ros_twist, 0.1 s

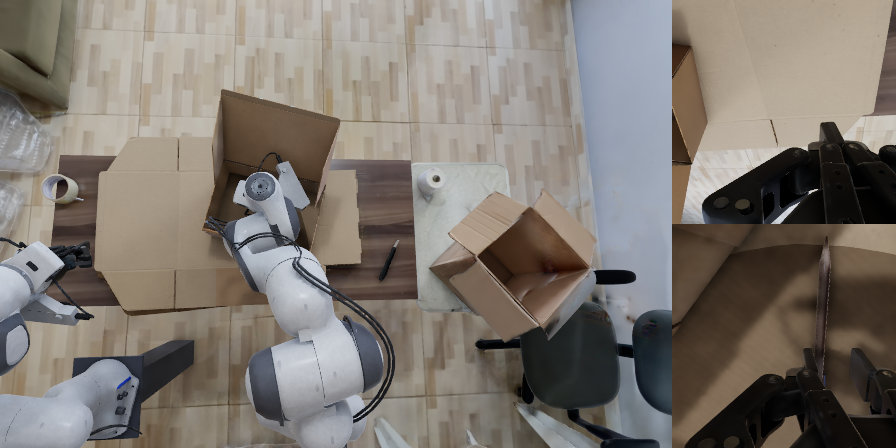R 510 -201 89, 1 -3 -100, -89 -45 0, 31. L 384 226 326, 43 -11 -90, 13 99 -6, 0. Camera 293 -276 1250, 15 -10 -98, -2 -99 10

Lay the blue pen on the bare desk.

right_twist: {linear: {x: 0.000, y: -0.001, z: -0.031}, angular: {x: 0.00, y: 0.00, z: 0.00}}
right_gripper: {position: 0.031}
left_twist: {linear: {x: 0.000, y: 0.000, z: 0.000}, angular: {x: 0.00, y: 0.00, z: 0.00}}
left_gripper: {position: 0.000}
